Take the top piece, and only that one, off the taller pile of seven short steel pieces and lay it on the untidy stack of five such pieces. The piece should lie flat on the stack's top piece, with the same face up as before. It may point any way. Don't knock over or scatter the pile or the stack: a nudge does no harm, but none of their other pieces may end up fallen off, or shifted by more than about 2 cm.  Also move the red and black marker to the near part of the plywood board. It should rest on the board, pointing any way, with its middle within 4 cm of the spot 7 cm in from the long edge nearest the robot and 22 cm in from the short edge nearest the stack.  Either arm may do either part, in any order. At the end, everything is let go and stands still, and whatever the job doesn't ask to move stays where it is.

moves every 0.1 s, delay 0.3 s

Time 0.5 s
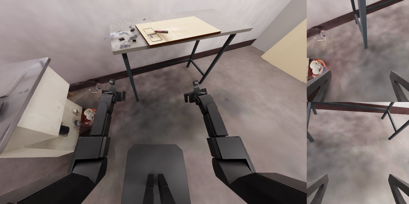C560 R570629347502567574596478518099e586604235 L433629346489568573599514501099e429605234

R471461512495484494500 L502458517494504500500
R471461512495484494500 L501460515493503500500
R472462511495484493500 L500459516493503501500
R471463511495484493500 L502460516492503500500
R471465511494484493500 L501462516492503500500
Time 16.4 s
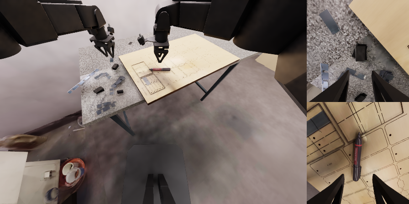C560 R508575362499600502496498600046e563507313 L435578373501600500597499475038e413506301

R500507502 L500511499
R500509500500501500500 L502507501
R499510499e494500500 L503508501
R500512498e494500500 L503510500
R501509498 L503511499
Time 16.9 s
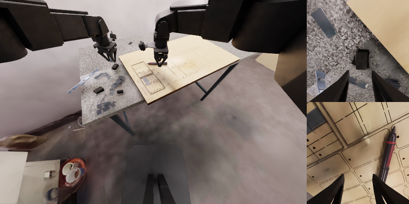C560 R508580362500600501496499600046e561508314 L435585373499600500597501474038e415508302

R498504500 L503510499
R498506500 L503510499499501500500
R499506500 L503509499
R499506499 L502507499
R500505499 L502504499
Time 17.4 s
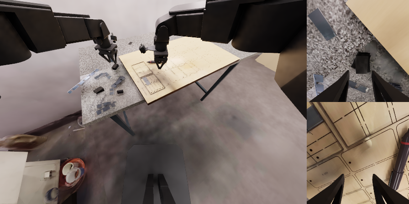C560 R508583361499600501496499600046e560508314 L435588374500600501597500474038e416510303

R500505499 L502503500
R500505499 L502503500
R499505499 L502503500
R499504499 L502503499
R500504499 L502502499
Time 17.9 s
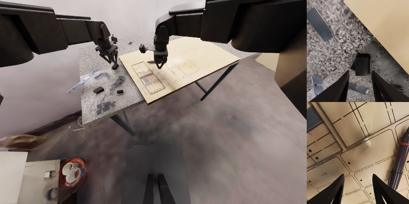C560 R508584362499600501497499600046e560508314 L435589374500600500597500474038e416511303

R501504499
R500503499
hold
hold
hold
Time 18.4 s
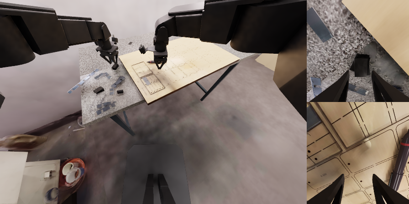C560 R508584362500600501497499600046e559508314 L435589374500600500596500474038e416511303

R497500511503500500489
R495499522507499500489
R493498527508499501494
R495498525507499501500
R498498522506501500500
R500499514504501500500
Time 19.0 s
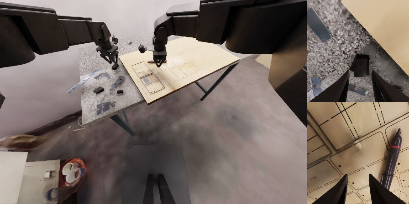C560 R507585367500600507494493600034e555509314 L436589374500600500596500474038e417511303

R500500511504500500500
R500501511504500500500
R499500510503500500500
R498500508503499500500
R499500507503500500500e499504500
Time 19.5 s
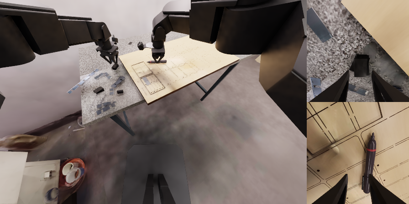C560 R505584376499598518493482598034e549510313 L436589374500600500596500474038e417511303

R500501507e497505500
R496501506500500503500
R496499508
R498497504
R500498503
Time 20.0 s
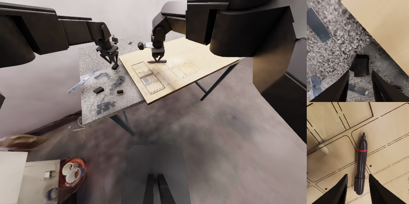C560 R505585379499598521491479597034e546511313 L436589374500600500596500474038e417511303

hold
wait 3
R501505501 L500505500
R501508502500501500500 L500508500
R500508501 L500508499
R498508500500501499500 L499504500
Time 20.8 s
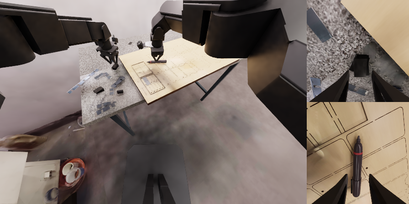C560 R504585381498598522492478597034e542512313 L436590374500600500596500473038e417511303

R499507501 L498500502
R500508501501501500500 L498500502
R500507501500502500500 L497500502
R500507498 L497500502
R500504500 L497499502
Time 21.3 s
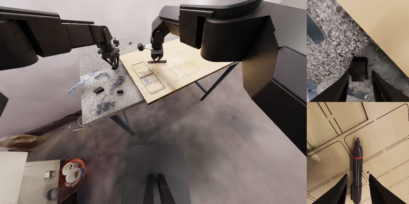C560 R504588382498598522494478597034e541514313 L436592373500600499596500473038e417513304

L497499502
L498499501
hold
hold
hold
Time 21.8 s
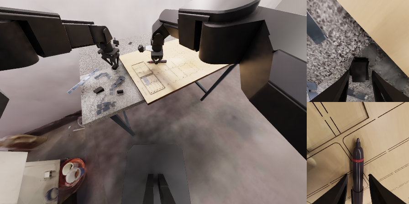C560 R504590382498598522496478598034e540516313 L436593373500600500596500473038e417513304

hold
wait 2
R500500500501500500478 L499500500501500500481
R500500500501500500478 L499500500501500500481
R500500498499499500489 L500500499500500500492
R502499500
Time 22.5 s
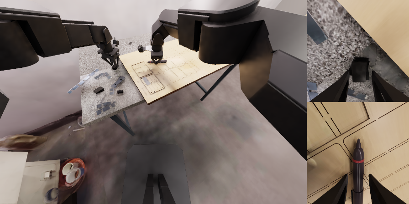C560 R504590382499597523496477597023e540516313 L436593374500600500596500473028e417513304

R502500502
hold
R501500501501501500506
hold
R499501497
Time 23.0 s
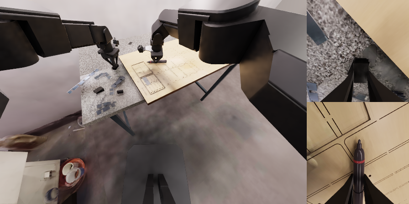C560 R504590381499598521495478598016e540515313 L436593374500600500596500473023e417513304

R499500499
hold
hold
R500491499 L499491498500500500495
R501483497499500500500 L498482496500501500506
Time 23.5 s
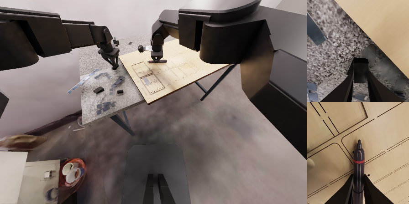C560 R504590382499597523496477597016e543515313 L436593374500600500596500473023e416512303

R508480489498499500500 L494480484500504499500
R514477484 L488481474501505500500
R516481479499498501500 L487488468500506500500
R514489473497497501500 L491494465500507499500
R509492470497497501500 L495496464500508500500
R510492467497497501500e541499495 L493496462499508500500
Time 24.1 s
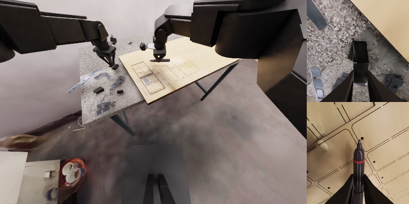C560 R510585377501598520498480598016e554511314 L434586366500600500595500468023e409507298

R509492480e530500496 L495497475500505499500
R508496481498498503500 L494498476500505499500
R510500475497498501500 L493498470500507500500
R515500470496499500500 L490498464500508500500
R519500472496500500500 L488499463500509499500
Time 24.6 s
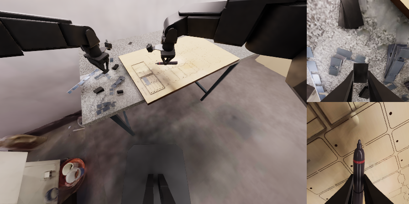C560 R518582364500599515496485599016e575509312 L431586350500600500590500457023e394504287

R516501473496499500500 L492501464500509499500
R512501478497498500500 L495500472500507500500e481505478
R510503482497499500500 L496502476500507499500e484507481
R509504485497500500500 L498504480500507498500
R509505486497500500500 L495507480499506500500
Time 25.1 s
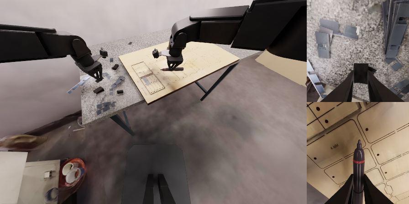C560 R526584351499600508495492600016e586509309 L426586333498600501583502444023e385503276

R507504491 L496506487499503500500
R504507494498500499500e499496500 L498508491499503499500
R502510495497500499500e495496502 L497510493499504499500
R503508497 L496511493499503500500
R499502501 L495509494499502501500
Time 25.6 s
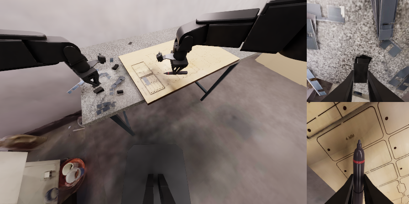C560 R529585346499600505496495600016e591509307 L425587327500600501577501436023e381504271

R499502501500500500500 L497507494499502500500e496509496
R500504501 L497508496e496510497
R500506501 L498509498
R500507501 L498506501500500500500
R499506500 L498503501
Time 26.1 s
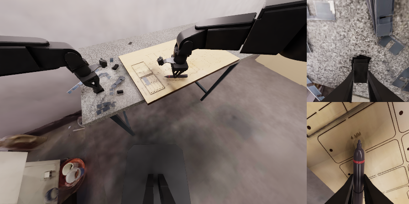C560 R531588344499600501496499600016e591509307 L425591324500600500573500431023e380506270

R499506500 L498502501
R499504500 L498501502
R499504500 L499501502
R499504500 L498501502
R499504500 L498501502
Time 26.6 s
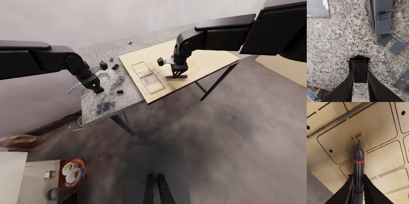C560 R531589344499600502495498600016e591510307 L425592323500600500572500431023e380508270

R499503501
R500501501
hold
hold
hold
R501500501499500500525 L500500500500500500514
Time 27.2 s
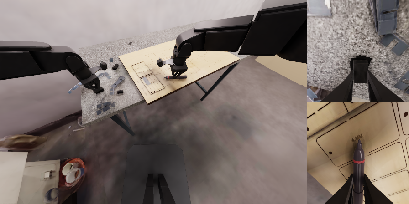C560 R530590344500600501495499600016e590510307 L424593324500600500573500431023e380508270

R500500501499500500525 L500499500500500500511
R500500501500500500516 L500499500500500500506
R498500498
R498492498 L500491500
R499484499 L500484500
R499471501 L502471501
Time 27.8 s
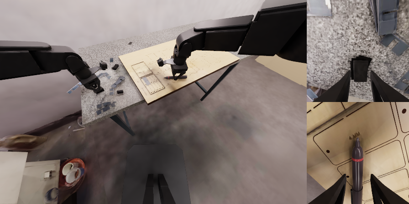C560 R531590345500600501495499600039e590510307 L424593324500600500573500431033e380507270

R499458503 L502461500
R499460504 L502465501
R500468503e500472495 L502474500
R501482501e500481496 L503487498
R504489502 L502493498
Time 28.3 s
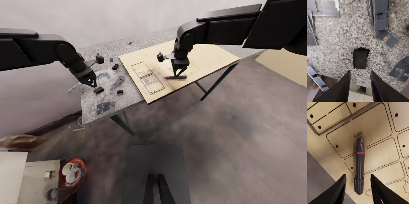C560 R530580345501600500495500600040e590505307 L424581324499600500573501431033e379504267

R501495500 L502497497
R501496500 L501497497
R501496500 L501497497
R501496500 L501497498
R501496500 L501498499
R501496501
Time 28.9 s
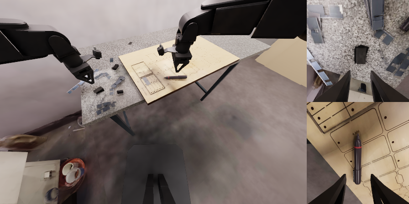C560 R530576345500600500496500600040e590500306 L424578324500600500573501431033e378503266

R501497501
R501498501
hold
hold
hold
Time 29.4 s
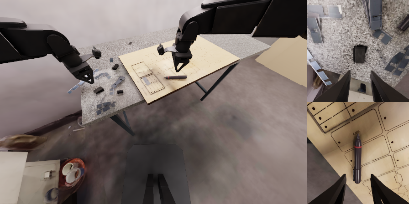C560 R530575345500600501495499600040e590499306 L424578324500600501573500431033e378502266

hold
hold
hold
hold
hold
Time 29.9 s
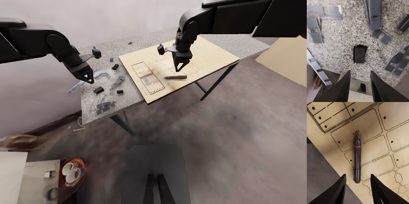C560 R530575345500600501495499600040e590499306 L424578324500600500573500431033e378502265

hold
hold
hold
hold
hold
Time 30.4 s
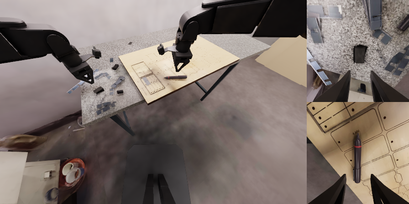C560 R530575345500600501495499600040e590499306 L424578324500600500573500431033e378502265

done
